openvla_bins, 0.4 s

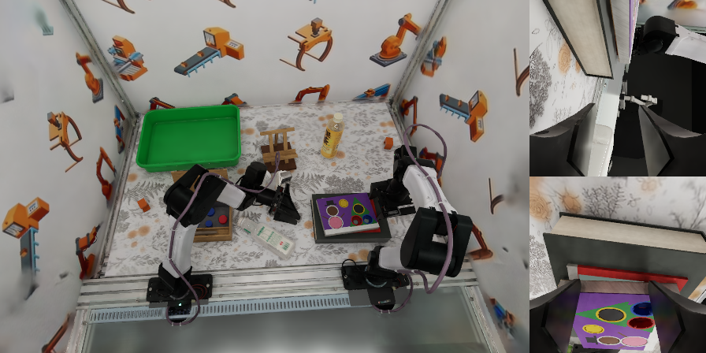R 374 102 957, 12 48 87, 14 86 -49, 70. L 101 135 951, 94 34 -3, 15 -48 -86, 45. Camera 950, -2 -52 -85

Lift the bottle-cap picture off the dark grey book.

110 130 128 129 128 127 187 128 128 128 128 128 128 121
